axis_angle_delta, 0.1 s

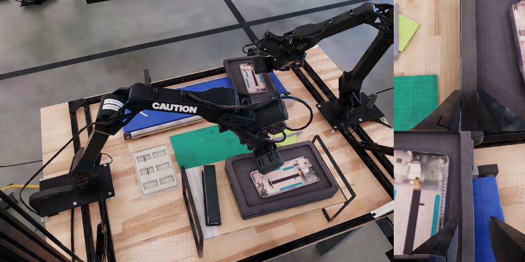R 235 -277 100, 57 -9 -82, -13 -99 2, 22. L -154 -50 200, -5 -56 -82, -100 8 0, 11. Camera -526 279 894, 57 -19 -80, -32 -95 0

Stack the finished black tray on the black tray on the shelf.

right position: 0.0 0.0 0.0; rotation: 0.76 0.63 -0.19 0.1; gripper: 2.3
left position: 0.0 0.0 0.0; rotation: -0.34 -0.93 0.09 0.1; gripper: 2.4
